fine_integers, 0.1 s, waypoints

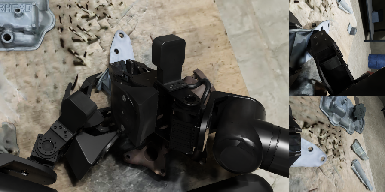R 380 122 63, 63 44 -64, 32 -90 -30, 32. L 349 138 25, 69 -61 -39, -67 -75 -1, 66. Camera 151 180 851, 21 -13 -97, -3 -99 12
38031,12205,6330,-25093,-2588,-10302,3249,34906,13808,2544,21829,-8401,14484,6569

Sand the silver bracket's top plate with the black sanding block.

39132,12047,5820,-24994,-2579,-10188,0,34913,13815,2543,21788,-8493,14421,2468
